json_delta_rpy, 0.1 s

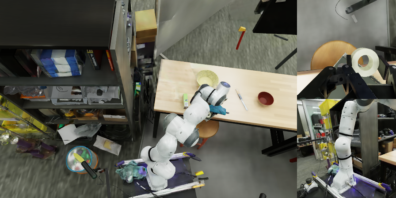R 307 -485 148, -24 14 -96, 43 90 2, 45. Camera -170 107 1564, 44 -9 -89, -17 -98 1

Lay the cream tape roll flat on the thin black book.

{"arm": {"position": {"x": 9.9, "y": -5.6, "z": -1.1}, "rotation": {"roll": 0.0, "pitch": 0.0, "yaw": 0.4}, "grip": 0.05}}
